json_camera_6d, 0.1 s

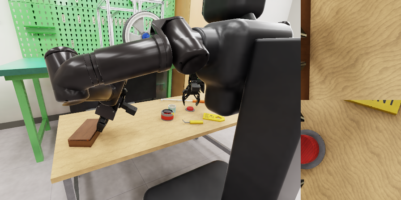R 285 33 1112, 0 94 33, -100 -2 6, 80. L -250 138 795, -39 87 31, -4 32 -95, 34. Camera 120, 0 -94 -33
{"right": {"position": [0.285, 0.033, 1.112], "rotation": [-0.066, 0.333, -0.941, -0.998, -0.024, 0.062], "gripper": 0.080}, "left": {"position": [-0.250, 0.138, 0.795], "rotation": [0.921, 0.378, 0.095, -0.036, 0.324, -0.945], "gripper": 0.034}}

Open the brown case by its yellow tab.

{"right": {"position": [0.285, 0.033, 1.112], "rotation": [-0.066, 0.333, -0.941, -0.998, -0.024, 0.062], "gripper": 0.080}, "left": {"position": [-0.262, 0.103, 0.785], "rotation": [0.937, 0.339, 0.084, -0.035, 0.330, -0.943], "gripper": 0.031}}
